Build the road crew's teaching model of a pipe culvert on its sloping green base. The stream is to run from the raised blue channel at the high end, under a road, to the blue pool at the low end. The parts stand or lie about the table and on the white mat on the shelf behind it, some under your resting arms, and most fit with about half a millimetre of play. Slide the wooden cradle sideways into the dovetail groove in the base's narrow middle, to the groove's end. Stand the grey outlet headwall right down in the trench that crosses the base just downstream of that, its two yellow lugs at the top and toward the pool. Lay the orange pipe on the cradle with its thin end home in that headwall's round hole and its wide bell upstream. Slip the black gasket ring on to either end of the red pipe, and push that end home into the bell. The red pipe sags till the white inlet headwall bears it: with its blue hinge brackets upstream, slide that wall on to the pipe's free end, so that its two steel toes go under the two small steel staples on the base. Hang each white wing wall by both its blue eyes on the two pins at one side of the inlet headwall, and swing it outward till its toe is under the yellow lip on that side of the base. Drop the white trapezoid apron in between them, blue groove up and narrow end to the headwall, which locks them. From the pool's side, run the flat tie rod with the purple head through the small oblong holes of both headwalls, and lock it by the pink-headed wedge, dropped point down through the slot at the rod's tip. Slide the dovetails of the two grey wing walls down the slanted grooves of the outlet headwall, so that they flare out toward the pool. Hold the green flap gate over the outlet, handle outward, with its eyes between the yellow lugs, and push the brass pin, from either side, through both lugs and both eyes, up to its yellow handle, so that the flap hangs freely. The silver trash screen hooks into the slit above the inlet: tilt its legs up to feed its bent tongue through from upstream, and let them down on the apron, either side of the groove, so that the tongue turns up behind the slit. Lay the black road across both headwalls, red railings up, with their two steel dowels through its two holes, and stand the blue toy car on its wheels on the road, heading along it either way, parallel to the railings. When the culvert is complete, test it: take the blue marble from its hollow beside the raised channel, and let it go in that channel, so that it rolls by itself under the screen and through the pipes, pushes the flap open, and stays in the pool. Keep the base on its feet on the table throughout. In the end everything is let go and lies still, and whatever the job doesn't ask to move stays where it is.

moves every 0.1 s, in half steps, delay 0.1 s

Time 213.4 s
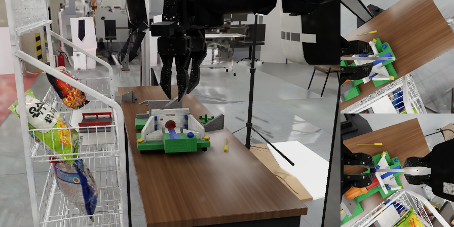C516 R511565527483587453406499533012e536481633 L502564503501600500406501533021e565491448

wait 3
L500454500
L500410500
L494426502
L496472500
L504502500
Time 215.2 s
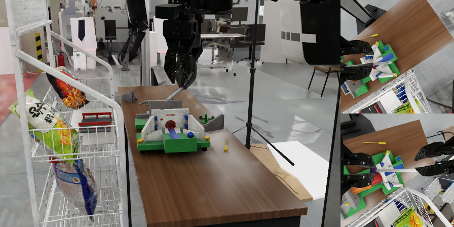C516 R509562533484586452405499530012e539479638 L505553501496600505409494541021e570487440

R484506558498490500490 L524502494510520512500
R476512572500490500490 L526504488510520512500
R482514566500488498490 L526506488510518512500
R480514568500490498490 L528508488510518514500e558520460
R480514568498492500490 L528510488508518514500e562522462
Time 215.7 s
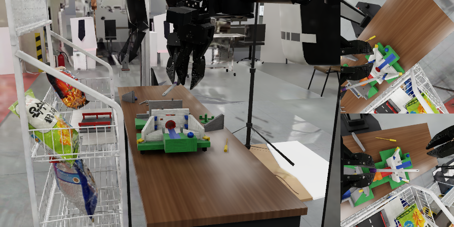C516 R503563550490586450402500520012e547477649 L512554499486598516420479556021e584489428

R476514570498492500490 L528512490508518514500
R478516570500490498490 L528512490508520514500
R476514570500490498490 L528514486508518514500
R476514570500492500490 L526516486508518516500
R476516572500492500490 L528516486508518516500
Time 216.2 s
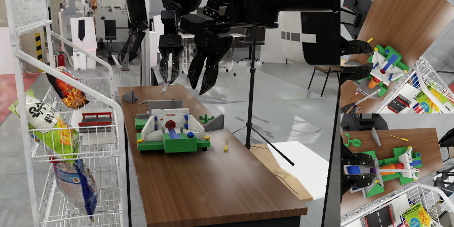C516 R498566566494585448401499511012e554478656 L518557497477594525433466566021e597491420

R478516572498492498490 L530518486506518514500e560502478
R475518574498492498490 L530522486506516514500e558502482
R475518574500492498490 L528522488508516516500
R476518572500492500490 L528522484506518516500
R475518574500492500490 L530524484504518516500
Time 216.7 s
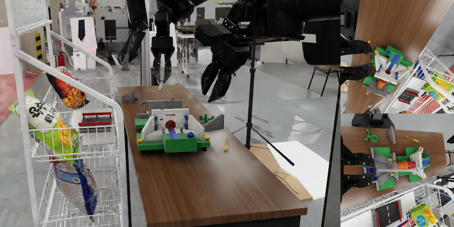C516 R491568584499584446400499501012e558479659 L526562494467587537453451573021e613489415

R477520576500492498490 L530528484504516516500
R475518574500492498490 L532530486504516516500
R476524572500492498490e482504486 L532532486504516516500
R476530570500492500490 L534534486504516518500
R480530566502492500490 L532532486504516516500
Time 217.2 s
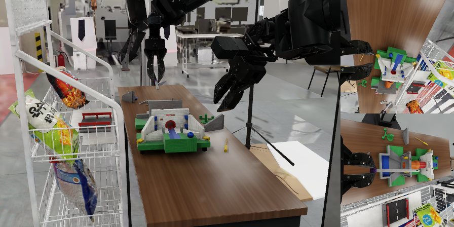C516 R486572599503583445400499493012e557481658 L532567491460580545472442576021e623486413

R486544548 L522520490500508506500
R492554532502498498490 L506508494
R498552522
R498536518500498498490
R502530510
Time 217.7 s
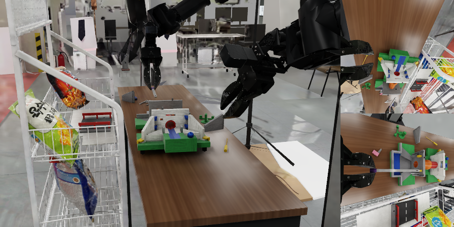C516 R482582608506583445401499489012e552486653 L535570490459577548478441577021e626485413

R502530506
R502526502
R502520500
R502518500
R502518500
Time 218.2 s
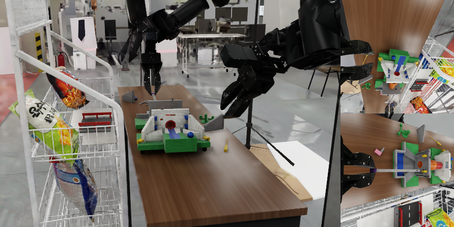C516 R483587609506583445401499488012e550489651 L535571490459578548478441577021e626485413

R502518500
R500518500
R500512500
R500504500
hold
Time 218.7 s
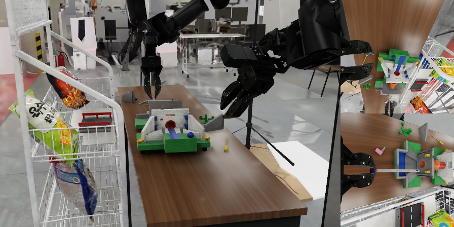C516 R483590609506584445401500488012e549491649 L535570490459577548478441577021e626485413

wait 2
R502500492
R502500486
R502498484
R504500486
R504500486
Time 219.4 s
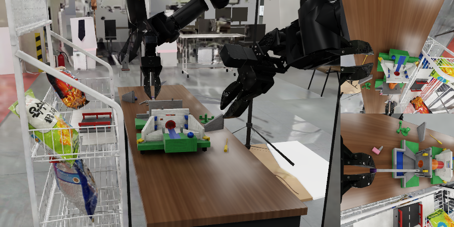C516 R482590606506583445401500489012e549490649 L535570490459577548478441577021e626485413

R504500486
R504500492
R504500492
R504502492
R502502492
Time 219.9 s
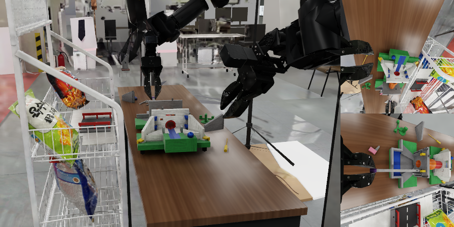C516 R483589603506583445401500489012e549490650 L535570490459577548478441577021e626485413

R504502492
R504500488
R504500490
hold
R502502504
